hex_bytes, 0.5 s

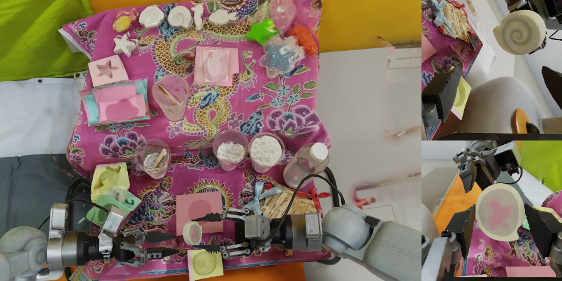R -29 883 157, -99 12 1, 0 -3 100, 49. L -77 915 140, 98 18 7, 19 -84 -51, 79. Camera 1054, 0 93 38, 100 0 0

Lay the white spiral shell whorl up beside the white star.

93089C8287A1A5C8278D995A90A7756E89E740A221
